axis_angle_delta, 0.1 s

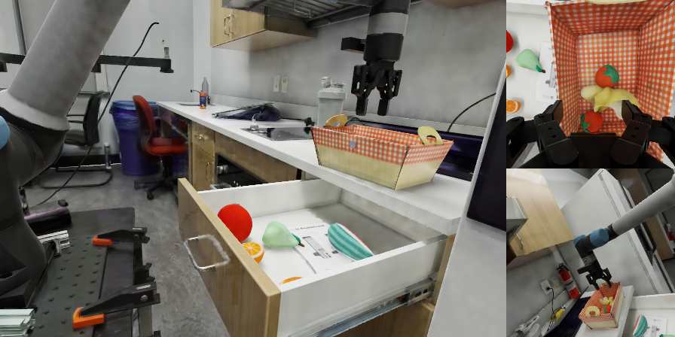R 722 40 354, -1 0 -100, 99 17 -1, 69. Camera 223 -466 388, 37 89 -27, 93 -37 5

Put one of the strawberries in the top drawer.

position: 2.6 1.6 -10.6; rotation: 0.09 0.99 -0.10 0.4; gripper: 6.8
